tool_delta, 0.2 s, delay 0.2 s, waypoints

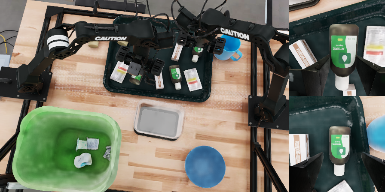R 242 894 442, 18 97 17, 94 -12 -32, 65. L -9 886 335, -6 98 -19, -92 1 38, 40. Camera 953, 1 97 25, 100 -1 0

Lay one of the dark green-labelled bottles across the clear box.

R500500500500500501501 L549461434528493493489
